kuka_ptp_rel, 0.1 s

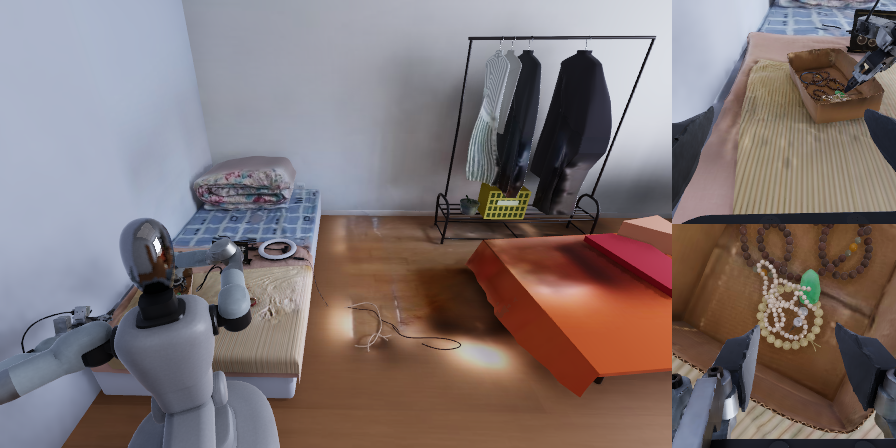R joints 34 89 -85 55 138 -38 33, 680 98 73, 40 17 -90, 40 -92 0, 48. L joints -25 28 83 -134 -72 -8 -5, 424 342 248, 93 -23 -28, -24 -97 -2, 92. Camera -924 -256 1275, 82 -29 -49, -33 -94 0

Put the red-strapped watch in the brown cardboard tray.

R: PTP_REL {A1 1.56, A2 -2.82, A3 0.31, A4 4.10, A5 1.52, A6 0.76, A7 2.13}
R: GRIP(49.4)
L: GRIP(92.2)
